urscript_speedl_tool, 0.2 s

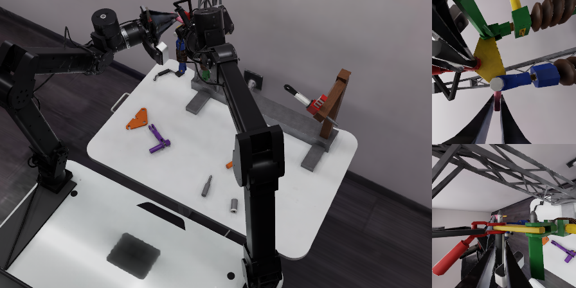R -77 854 937, -41 44 80, 42 87 -26, 14. L -108 872 1011, 89 -6 46, -7 96 26, 11. Camera 1233, 0 82 57, 100 0 0

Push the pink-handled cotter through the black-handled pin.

speedl(in_tool([0.000, 0.000, 0.000, 0.00, 0.00, 0.00]), a=5) # right
rq_move(255) # right
speedl(in_tool([0.004, 0.005, -0.003, -0.02, 0.01, -0.01]), a=5) # left
rq_move(255) # left
